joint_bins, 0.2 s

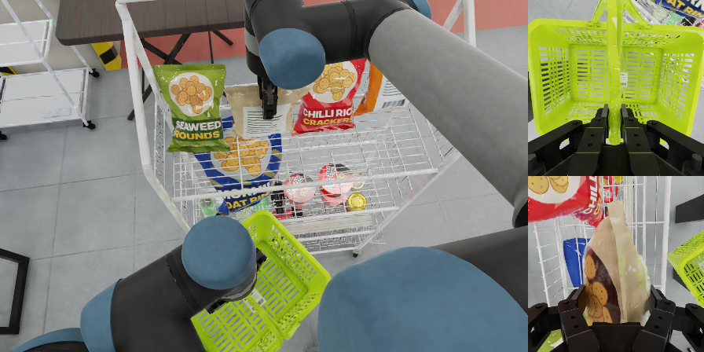R joints -176 -72 93 -111 -90 98, 588 -72 1079, -1 0 -100, -100 6 1, 64. L joints -247 -109 142 -123 -90 -102, 238 34 1006, 0 0 -100, 59 -81 0, 11. Camera 152 1 1651, 42 -7 -91, -15 -99 1

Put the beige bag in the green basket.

128 120 127 137 128 128 191 128 128 128 128 128 128 0
